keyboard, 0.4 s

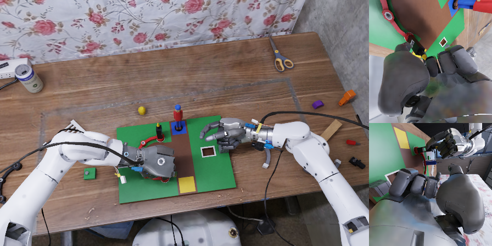R 67 861 383, -82 -4 -57, 40 -75 -53, 28, tips -68 -146 225, -64 -183 227, -24 -140 128, -9 -151 127, 10 -155 115. L -72 942 292, -4 96 27, 97 -3 23, 30, tips -68 153 208, -66 191 208, -31 151 116, -11 156 108, 6 158 101. Camera 1037, 0 89 45, 100 0 0

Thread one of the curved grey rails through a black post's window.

R> z3 L> a3 r11 w5 z2
